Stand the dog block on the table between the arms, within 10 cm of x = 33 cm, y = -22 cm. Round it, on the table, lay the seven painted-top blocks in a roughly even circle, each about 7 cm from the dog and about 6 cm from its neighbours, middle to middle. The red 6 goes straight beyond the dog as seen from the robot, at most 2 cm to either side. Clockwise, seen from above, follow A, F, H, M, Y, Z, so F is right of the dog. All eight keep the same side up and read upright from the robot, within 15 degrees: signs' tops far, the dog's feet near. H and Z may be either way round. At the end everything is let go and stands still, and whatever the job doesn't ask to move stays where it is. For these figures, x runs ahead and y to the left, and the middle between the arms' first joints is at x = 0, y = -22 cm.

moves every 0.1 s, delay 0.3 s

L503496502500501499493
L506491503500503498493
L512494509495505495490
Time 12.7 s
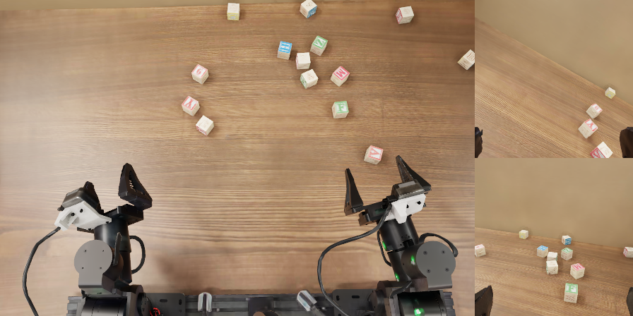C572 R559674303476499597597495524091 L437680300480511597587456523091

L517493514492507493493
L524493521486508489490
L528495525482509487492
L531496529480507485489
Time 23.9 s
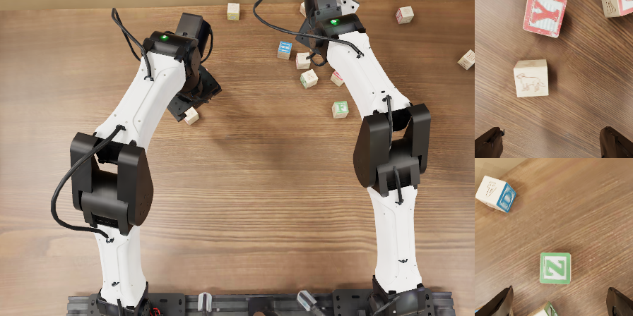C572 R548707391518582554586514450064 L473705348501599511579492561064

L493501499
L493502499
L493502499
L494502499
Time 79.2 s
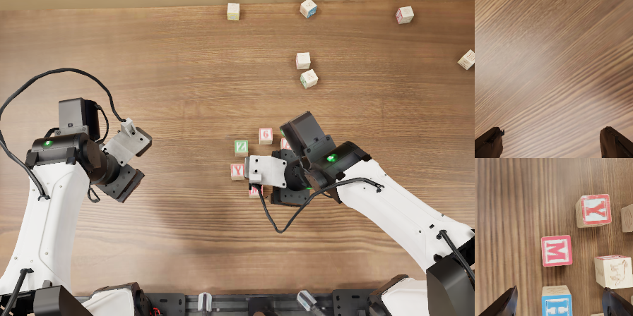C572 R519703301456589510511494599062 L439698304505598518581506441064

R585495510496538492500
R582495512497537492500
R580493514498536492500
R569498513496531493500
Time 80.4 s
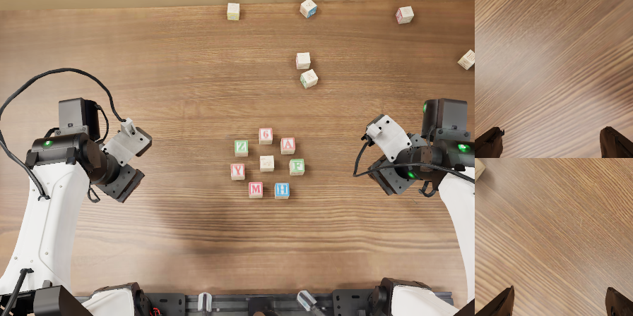C572 R571698309484595528577495564062 L439698304505598518581506441064

R509504501497504498500
R507502501498503498500
R504499501
R502498501
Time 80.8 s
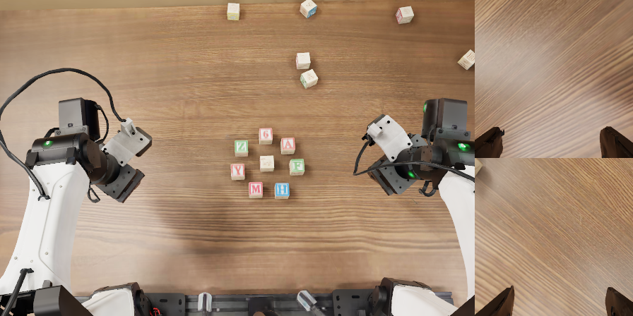C572 R572699309485595526578495562062 L439698304505598518581506441064

hold
hold
hold
hold
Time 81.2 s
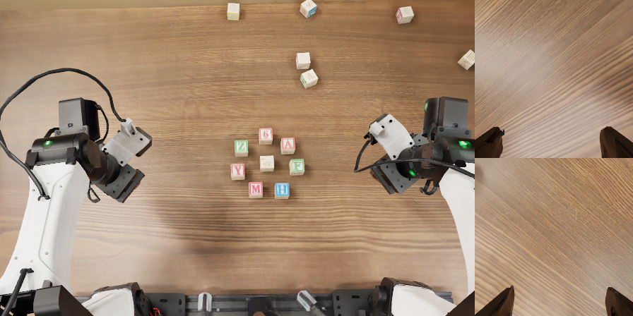C572 R573699309487596526579494561062 L439698304505598518581506441064

hold
hold
hold
hold
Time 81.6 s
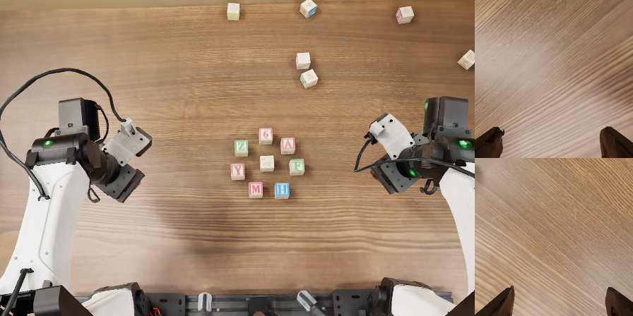C572 R573699309487596526579495561062 L439698304505598518581506441064

hold
hold
hold
hold
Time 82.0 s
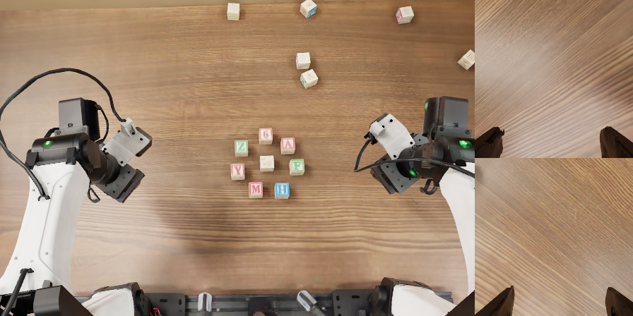C572 R573699309487596526579495561062 L439698304505598518581506441064

hold
hold
hold
hold
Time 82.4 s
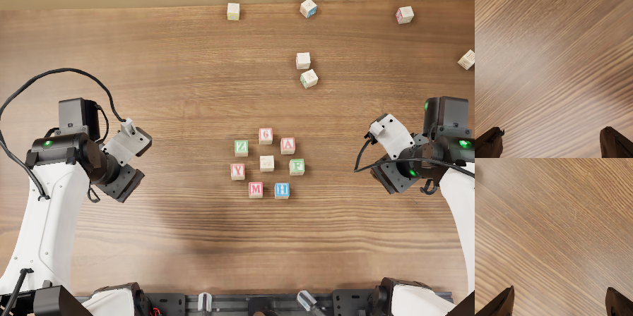C572 R573699309487596526579495561062 L439698304505598518581506441064

done
